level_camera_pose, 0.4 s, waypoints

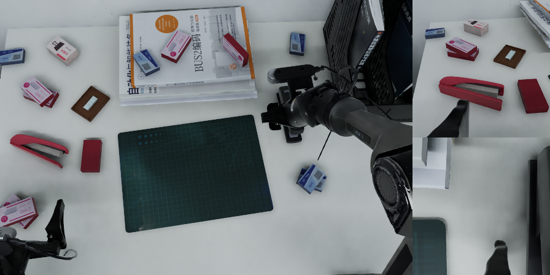R 183 830 391, -3 94 33, 99 -1 13, 61. L -293 697 162, 2 32 95, 100 3 -3, 101. Camera 854, 0 93 38, 100 0 0
R546708348497594533599499513061 L427674291502532595600503497101

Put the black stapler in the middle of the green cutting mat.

R546710350497594535599499513060
